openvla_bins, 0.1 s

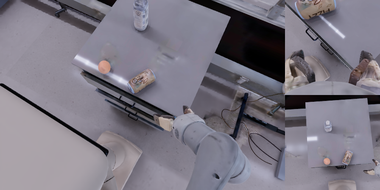R 105 66 584, -30 -30 91, 94 -25 23, 105. Camera 657, 0 -29 -96

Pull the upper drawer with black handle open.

122 134 134 128 118 139 133
